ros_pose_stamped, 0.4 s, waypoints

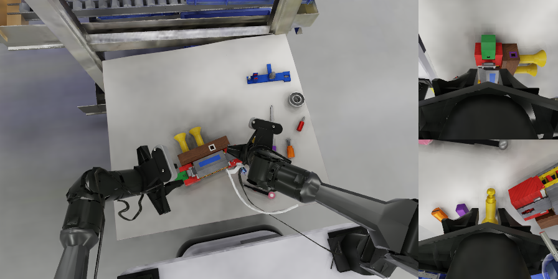R 302 -81 30, 35 -18 -92, 43 90 -1, 33. L 269 146 90, 11 -61 -78, 98 20 -2, 31. Camera 161 84 750, 27 -6 -96, -19 -98 1
right_pose: {position: {x: 0.3020, y: -0.0808, z: 0.0305}, orientation: {x: 0.213, y: 0.956, z: -0.049, w: 0.196}}
right_gripper: {position: 0.0328}
left_pose: {position: {x: 0.2688, y: 0.1456, z: 0.0897}, orientation: {x: 0.595, y: 0.734, z: -0.214, w: 0.249}}
left_gripper: {position: 0.0307}

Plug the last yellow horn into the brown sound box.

right_pose: {position: {x: 0.3067, y: -0.0790, z: 0.0183}, orientation: {x: 0.218, y: 0.955, z: -0.046, w: 0.195}}
right_gripper: {position: 0.0321}
left_pose: {position: {x: 0.2690, y: 0.1457, z: 0.0898}, orientation: {x: 0.595, y: 0.734, z: -0.214, w: 0.249}}
left_gripper: {position: 0.0306}
